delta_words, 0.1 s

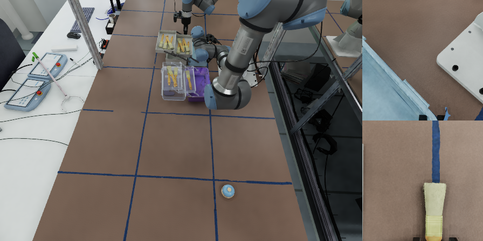R 56 988 1514, 0 100 0, 4 0 100, 39. L 208 953 1166, 33 90 29, 67 0 -75, 16. Camera 1009, 2 83 56, 100 -2 0

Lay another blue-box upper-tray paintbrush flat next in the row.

R up 9 near 1 tipaway 0 close 1 L right 0 close 16
